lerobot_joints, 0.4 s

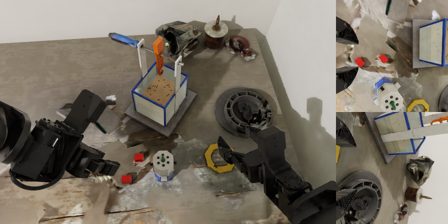R joints -4 -23 20 -128 -22 57 -4, 497 -74 93, 76 39 -52, 49 -87 6, 74. L joints 62 100 57 -128 125 52 35, 354 244 139, 28 -23 -93, -42 -90 10, 40. Camera 150 59 777, 50 8 -86, 15 -99 0
{"right_j1.pos": -3.7, "right_j2.pos": -22.7, "right_j3.pos": 20.0, "right_j4.pos": -128.1, "right_j5.pos": -22.1, "right_j6.pos": 57.4, "right_j7.pos": -3.6, "right_grip.pos": 71, "left_j1.pos": 62.1, "left_j2.pos": 99.5, "left_j3.pos": 57.3, "left_j4.pos": -128.5, "left_j5.pos": 124.5, "left_j6.pos": 51.5, "left_j7.pos": 34.9, "left_grip.pos": 38}

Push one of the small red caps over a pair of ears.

{"right_j1.pos": 7.6, "right_j2.pos": -33.2, "right_j3.pos": 30.5, "right_j4.pos": -124.7, "right_j5.pos": -13.3, "right_j6.pos": 26.4, "right_j7.pos": 5.0, "right_grip.pos": 72, "left_j1.pos": 69.4, "left_j2.pos": 111.3, "left_j3.pos": 53.1, "left_j4.pos": -124.4, "left_j5.pos": 144.4, "left_j6.pos": 31.9, "left_j7.pos": 53.0, "left_grip.pos": 38}
